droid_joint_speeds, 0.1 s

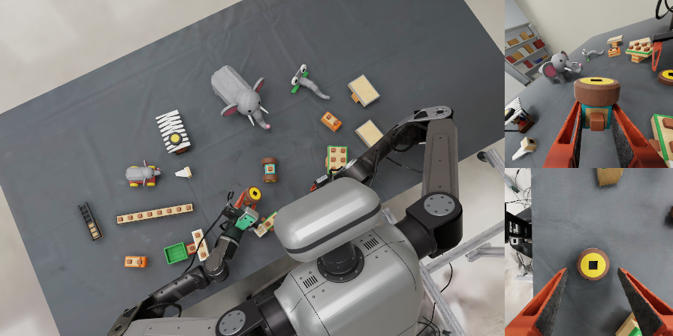R joints 0 133 -28 -45 -80 9, 181 -130 42, 0 34 -94, 100 3 1, 71. L joints 15 124 -36 122 38 -49, 289 77 117, 57 -77 -29, -81 -46 -35, 31. Camera 151 139 1281, 18 -10 -98, -49 -87 0

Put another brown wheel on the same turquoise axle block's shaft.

[-0.16, 0.04, -0.13, -0.15, 0.04, -0.10, 0.28, 0.00, 0.03, 0.00, 0.01, 0.02, 0.39, 0.81]
